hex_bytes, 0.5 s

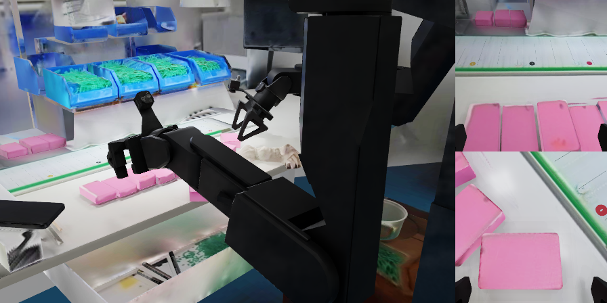R 34 385 1129, -62 78 -9, -15 0 99, 91. L -179 325 815, -61 35 71, 75 -2 66, 99. Camera 405, 0 37 93, 100 -1 0

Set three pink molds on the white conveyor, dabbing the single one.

7B68088747FB8067FD15F800800800800800800018
